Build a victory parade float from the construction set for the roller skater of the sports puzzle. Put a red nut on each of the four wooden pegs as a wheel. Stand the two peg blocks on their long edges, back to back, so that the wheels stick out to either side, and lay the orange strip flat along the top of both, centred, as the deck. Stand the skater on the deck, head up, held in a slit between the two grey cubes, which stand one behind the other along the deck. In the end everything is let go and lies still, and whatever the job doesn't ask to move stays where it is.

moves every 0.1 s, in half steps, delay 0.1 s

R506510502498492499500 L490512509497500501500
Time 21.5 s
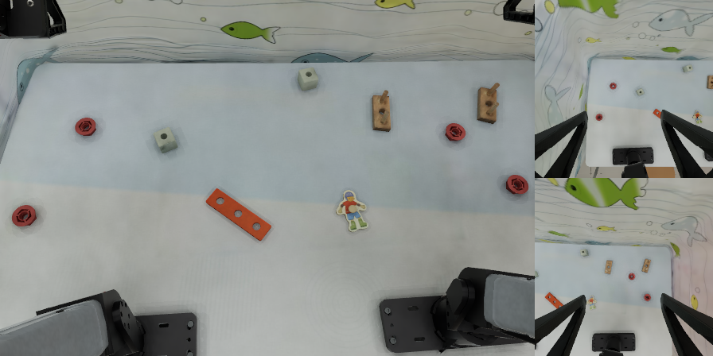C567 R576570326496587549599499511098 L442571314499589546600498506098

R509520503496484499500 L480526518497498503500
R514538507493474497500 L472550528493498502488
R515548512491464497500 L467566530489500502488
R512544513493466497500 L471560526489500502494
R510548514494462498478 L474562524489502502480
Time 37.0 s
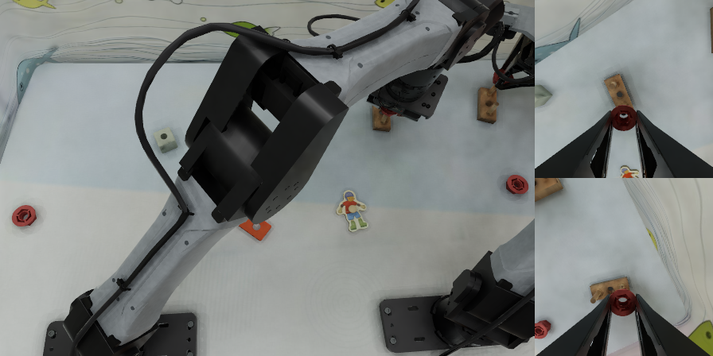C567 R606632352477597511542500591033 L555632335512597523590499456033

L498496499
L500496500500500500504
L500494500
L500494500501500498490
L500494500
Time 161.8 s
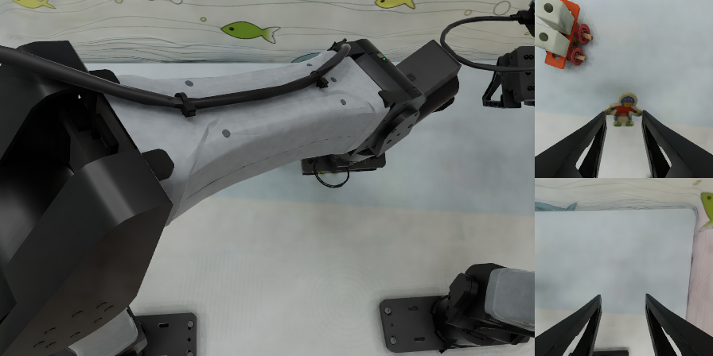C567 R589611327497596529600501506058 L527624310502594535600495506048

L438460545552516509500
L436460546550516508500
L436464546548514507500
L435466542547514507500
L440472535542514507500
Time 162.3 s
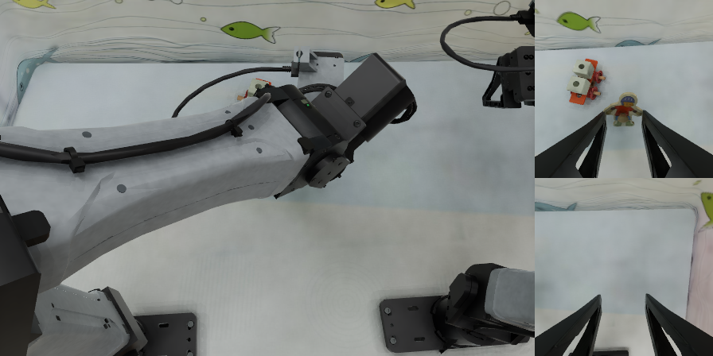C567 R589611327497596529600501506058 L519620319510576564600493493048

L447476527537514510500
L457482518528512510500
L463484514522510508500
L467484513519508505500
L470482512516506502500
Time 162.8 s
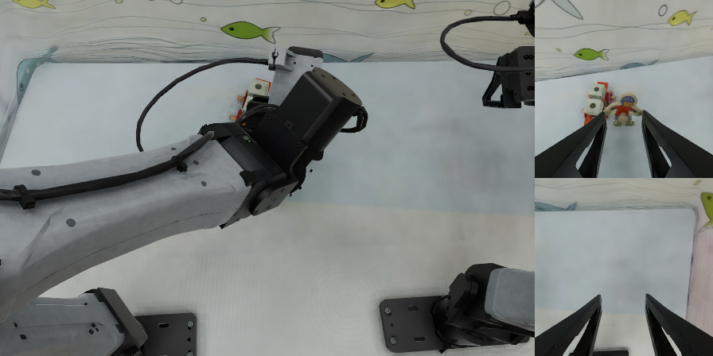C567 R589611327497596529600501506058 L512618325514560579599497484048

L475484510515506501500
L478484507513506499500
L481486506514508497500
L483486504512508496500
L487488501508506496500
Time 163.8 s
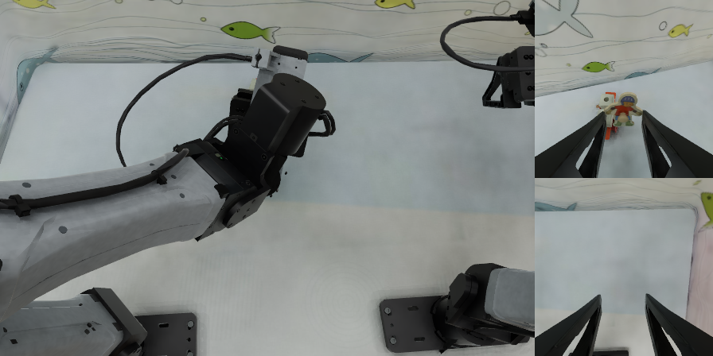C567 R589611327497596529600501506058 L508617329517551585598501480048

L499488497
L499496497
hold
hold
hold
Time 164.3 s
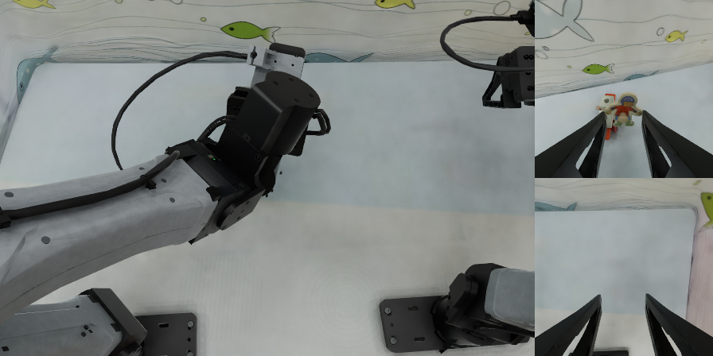C567 R589611327497596529600501506058 L508616328519550585598499479048

hold
L494500504504502500500
L491498507507502498500
L490498509511504500500
L495498509511506500500
L495500509510508502500
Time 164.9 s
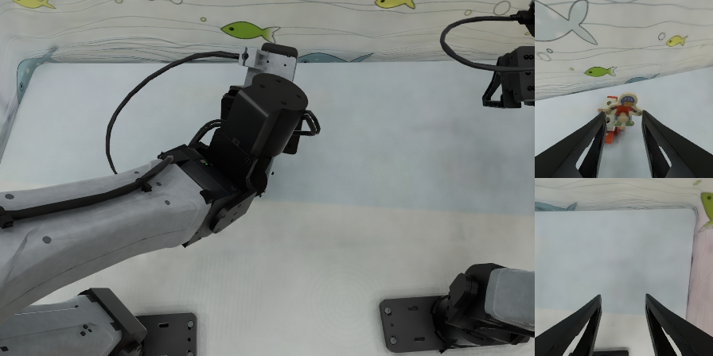C567 R589611327497596529600501506058 L506615330520545587598498479048

L495502509510508502500
L495502509510508502500
L495506507507506503500
L497508507507508505500
L497510507507508503500
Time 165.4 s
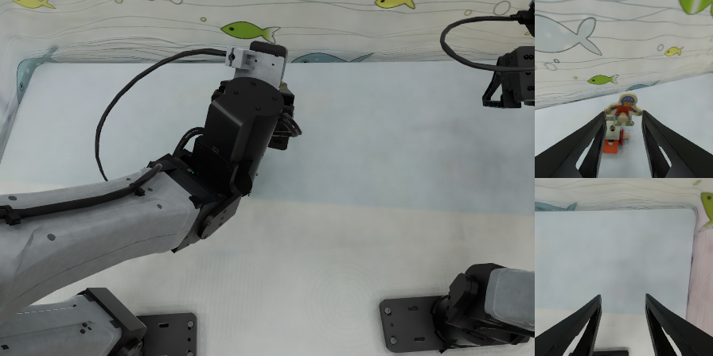C567 R589611327497596529600501506058 L504613332523537590597497476048

L497514509507508503500
L497518507505508504500
L497518507505508504500
L497516507505508504500
L497516507505508504500
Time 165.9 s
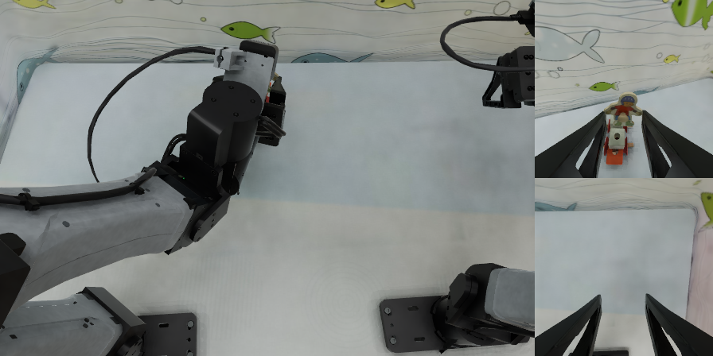C567 R589611327497596529600501506058 L502612334526529592596497473048

L497516507505508504500
L499516508506508502500
L499516508506508502500
L499518508506508502500
L497518507506508502500
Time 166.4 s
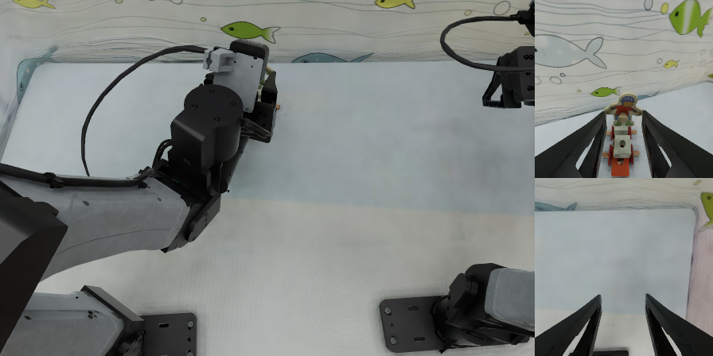C567 R589611327497596529600501506058 L500612336529521593596497471048

L499518508506510502500
L500518506505510504500
L502526505502508505500
L503536503500504506500
L503536503498502506500
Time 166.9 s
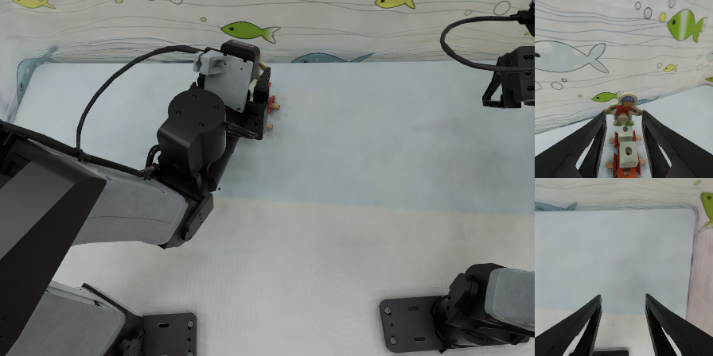C567 R589611327497596529600501506058 L498613338532515594595498468048

L504534501496502505500
L506528500496502505500
L506530500496500505500
L506532500496500505500
L507532498493500506500
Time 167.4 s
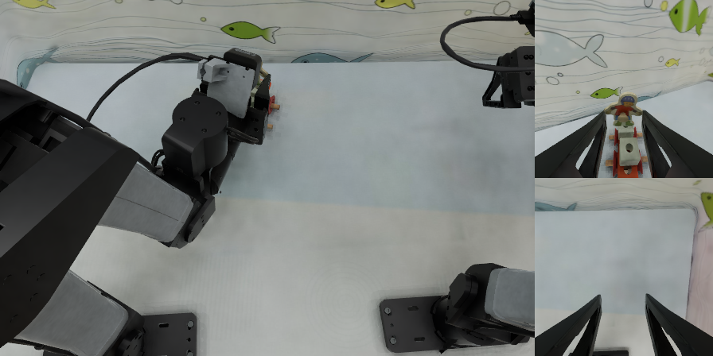C567 R589611327497596529600501506058 L499617338532516593595499468048

L505528498493500506500
L504520500
L504520500
L504520500
L504520500
L504520500
L504514500
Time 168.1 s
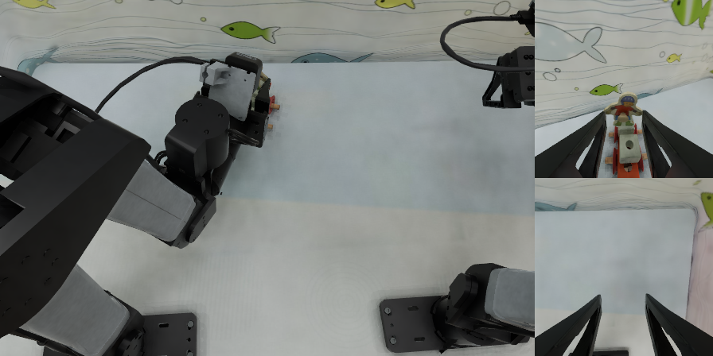C567 R589611327497596529600501506058 L499619338532518593595500468048

L504506500
L504502500
hold
hold
hold
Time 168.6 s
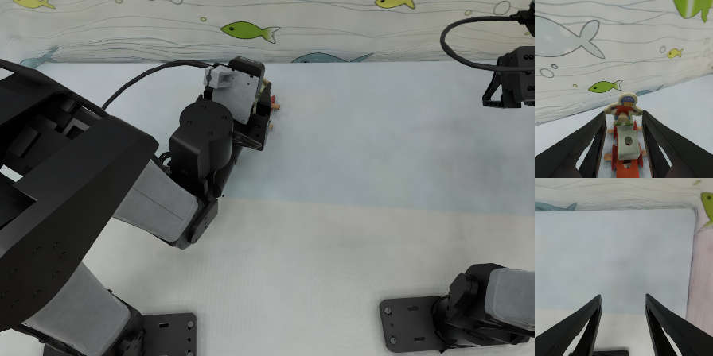C567 R589611327497596529600501506058 L499621338531520593595501468048

hold
L502500501501498498500
L502504501498496499500
hold
L501500503
L500498504
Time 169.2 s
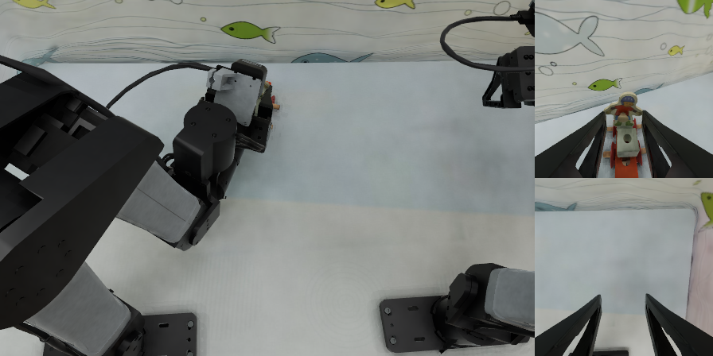C567 R589611327497596529600501506058 L499622338530521593595502468048

L502498505
L502494505
L502492505
L502490505
L502490505
L503490503
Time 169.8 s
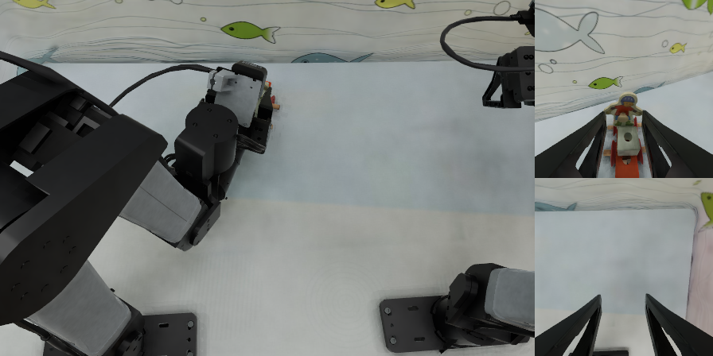C567 R589611327497596529600501506058 L499623338530522593595502469048

L503492503
L501494503
L502496501
hold
hold
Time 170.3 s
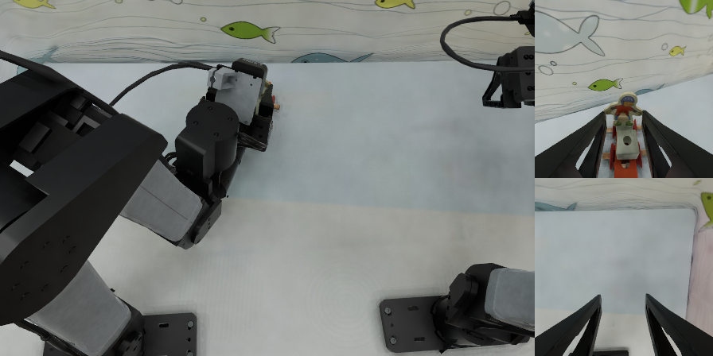C567 R589611327497596529600501506058 L499622338530521593595501469048

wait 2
L500502500
L500504500
L500508500
L500510500497500501500
L498510499
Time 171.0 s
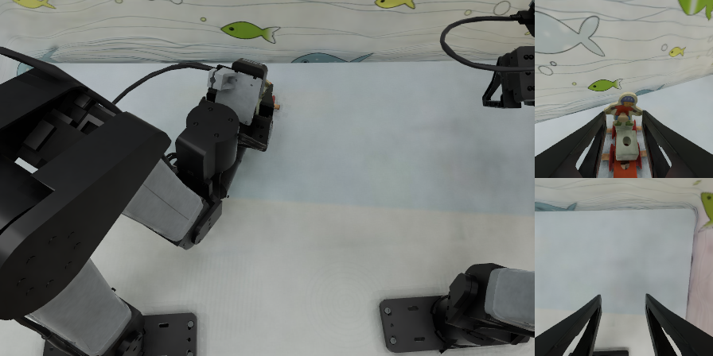C567 R589611327497596529600501506058 L500622338530520593595501469049

L498508499497500501500
L499512497
L501512498497500503500
L498510499
L498506499
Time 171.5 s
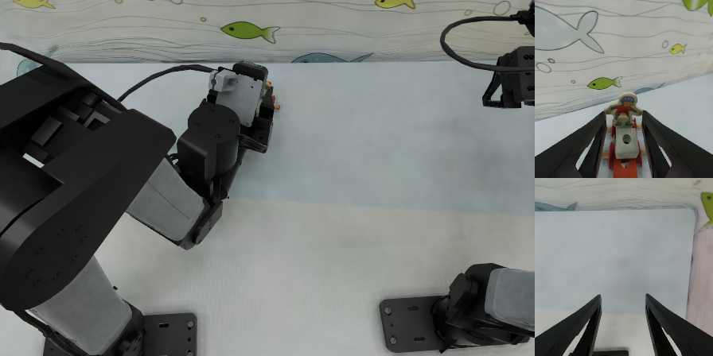C567 R589611327497596529600501506058 L500623338530521593595501469049

L498506499
L498506499
L498506499
L498504499
hold
hold
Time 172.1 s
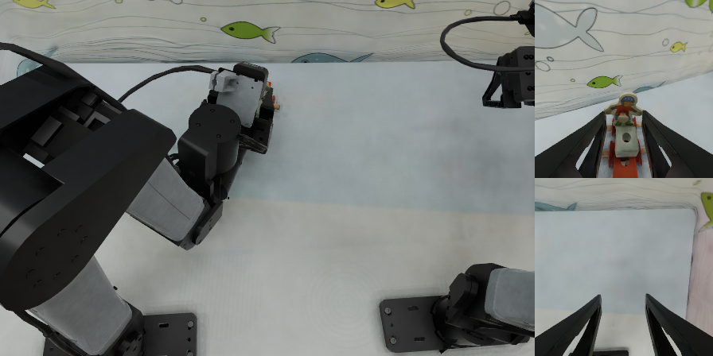C567 R589611327497596529600501506058 L500624338530522593595501469049

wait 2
L499504502500496500500
L499510502501494498500
L501518503
L501520503
L500516504
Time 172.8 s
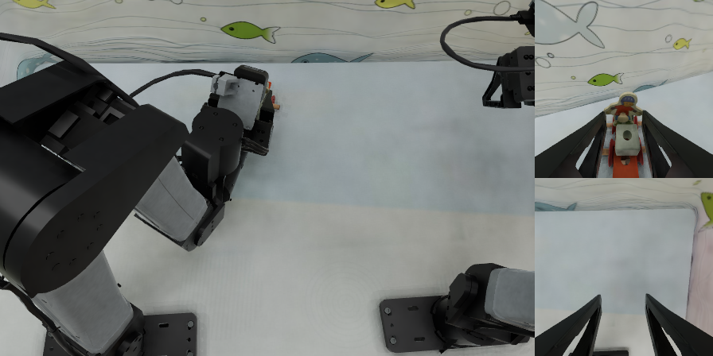C567 R589611327497596529600501506058 L499626338527523593596502471048

L498512506
L500506504
L499504504
hold
hold
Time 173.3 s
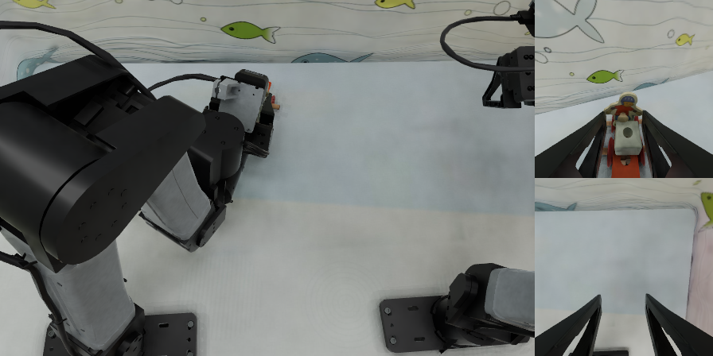C567 R589611327497596529600501506058 L499628339527522594596502472048

L499502502500500500531
L499502502500500500531
L499500502500500500517
hold
hold
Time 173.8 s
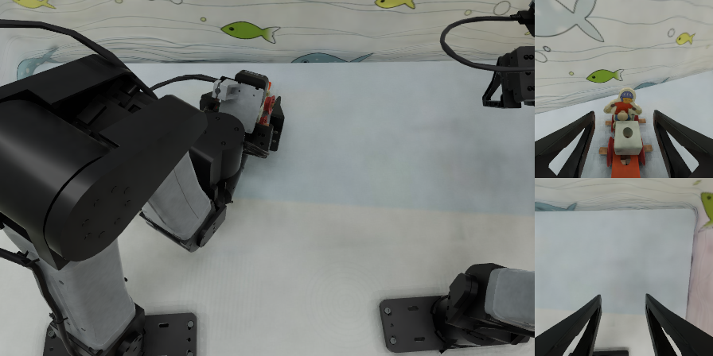C567 R589611327497596529600501506058 L499629339527523594596502472078

hold
L497490480501502498500
L494480459503504497500
L487474444504506495500
L487470442506506496500
L490474447503506497500
L491480454503506499500
L494484464
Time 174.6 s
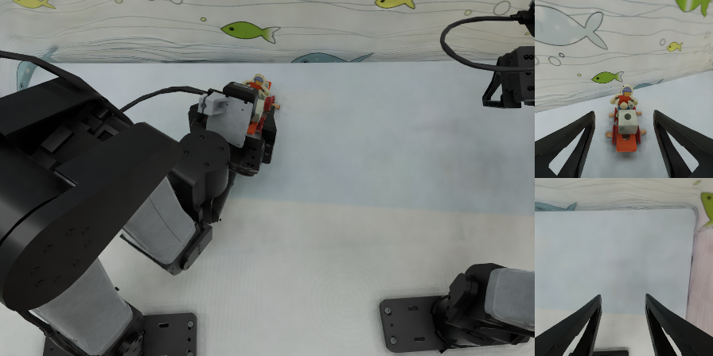C567 R589611327497596529600501506058 L497624331529519594595501470078

L495494468
L494496470
L494496470500504500500
L494496470
L494496470
